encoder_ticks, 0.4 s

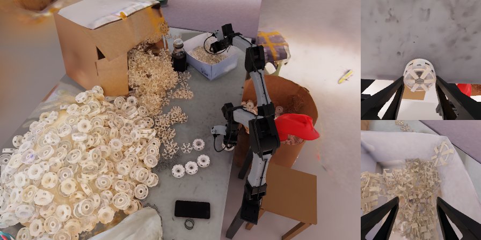R joints -53 141 129 -34 -12 -12, 416 -721 116, 57 -41 -71, -59 -81 0, 74. L joints -57 104 68 -55 0 -65, 168 -34 37, -1 1 -100, 12 -99 -1, 62. Camera 187 743 1162, 19 -59 -79, -95 -31 0
1449,3653,3515,1656,1917,1916,74,1396,3233,2825,1418,2052,1313,62

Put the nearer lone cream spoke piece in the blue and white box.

1478,3367,3283,1545,2028,2029,74,1396,3220,2825,1416,2053,1313,49
